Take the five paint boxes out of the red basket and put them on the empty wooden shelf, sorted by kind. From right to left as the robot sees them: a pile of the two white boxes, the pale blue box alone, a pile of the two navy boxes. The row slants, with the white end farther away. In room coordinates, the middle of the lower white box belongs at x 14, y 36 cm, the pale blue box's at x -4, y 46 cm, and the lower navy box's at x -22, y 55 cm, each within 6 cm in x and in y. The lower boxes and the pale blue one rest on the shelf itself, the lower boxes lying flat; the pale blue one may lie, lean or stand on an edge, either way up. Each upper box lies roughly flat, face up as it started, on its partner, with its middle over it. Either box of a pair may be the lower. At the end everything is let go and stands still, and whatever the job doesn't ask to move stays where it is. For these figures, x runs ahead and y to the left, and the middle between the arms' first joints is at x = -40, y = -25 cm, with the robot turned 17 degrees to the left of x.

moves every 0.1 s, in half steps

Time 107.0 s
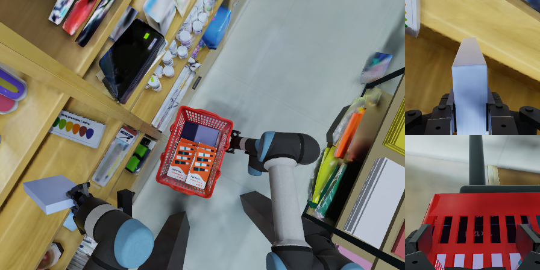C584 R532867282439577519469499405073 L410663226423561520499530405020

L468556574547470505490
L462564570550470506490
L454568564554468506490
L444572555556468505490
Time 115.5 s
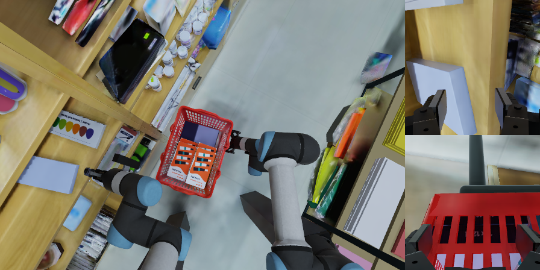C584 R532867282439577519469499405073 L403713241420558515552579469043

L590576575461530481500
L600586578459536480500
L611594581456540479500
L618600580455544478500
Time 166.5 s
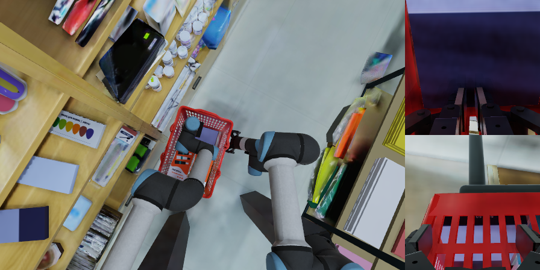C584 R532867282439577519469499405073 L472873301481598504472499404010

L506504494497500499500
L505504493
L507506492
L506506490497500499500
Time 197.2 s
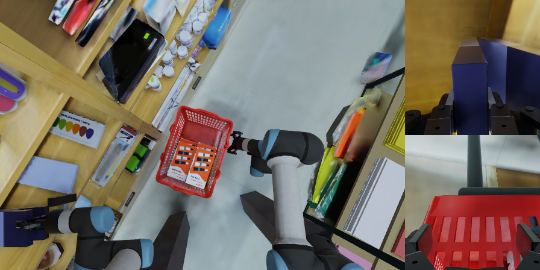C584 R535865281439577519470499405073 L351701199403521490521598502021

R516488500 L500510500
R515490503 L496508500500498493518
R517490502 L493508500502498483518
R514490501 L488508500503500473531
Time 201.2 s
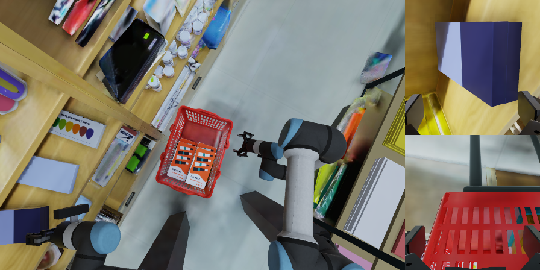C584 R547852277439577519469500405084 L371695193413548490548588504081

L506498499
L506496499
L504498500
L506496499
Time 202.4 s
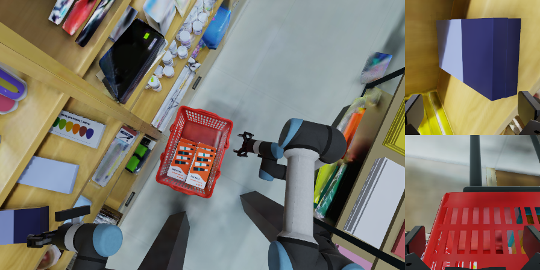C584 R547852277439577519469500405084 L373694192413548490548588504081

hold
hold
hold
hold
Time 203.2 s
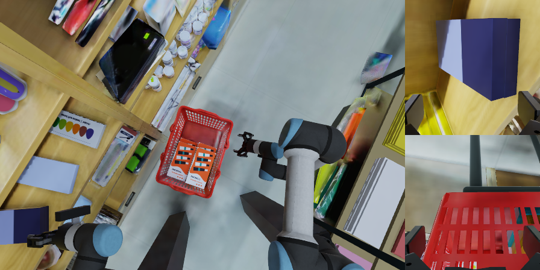C584 R547852277439577519469500405084 L373694192413548491548588504081

hold
hold
hold
hold
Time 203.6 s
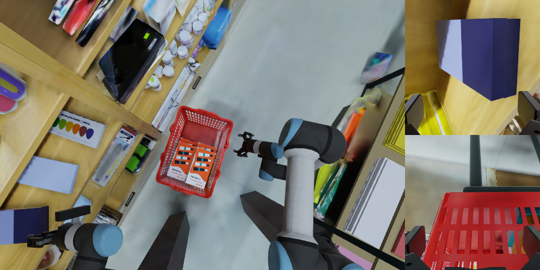C584 R547852277439577519469500405084 L373694192413548491548588504081

done
